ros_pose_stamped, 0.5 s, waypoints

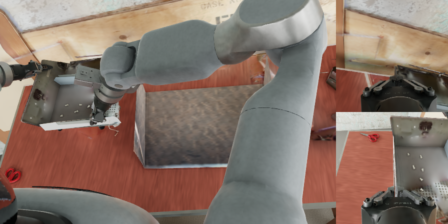R 383 203 153, -4 59 -81, 100 10 2, 7. L 593 407 170, 70 -19 -69, 10 -93 36, 2. Camera -5 -206 857, 50 21 -84, 11 -98 -18
right_pose: {position: {x: 0.3834, y: 0.2032, z: 0.1528}, orientation: {x: -0.636, y: -0.706, z: -0.217, w: 0.224}}
right_gripper: {position: 0.0073}
left_pose: {position: {x: 0.5931, y: 0.4068, z: 0.1698}, orientation: {x: 0.911, y: 0.118, z: 0.365, w: 0.151}}
left_gripper: {position: 0.0024}

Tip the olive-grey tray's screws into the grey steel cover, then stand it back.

right_pose: {position: {x: 0.3775, y: 0.1585, z: 0.2343}, orientation: {x: -0.646, y: -0.686, z: -0.242, w: 0.229}}
right_gripper: {position: 0.0000}
left_pose: {position: {x: 0.5982, y: 0.3490, z: 0.2609}, orientation: {x: 0.917, y: 0.086, z: 0.364, w: 0.140}}
left_gripper: {position: 0.0000}
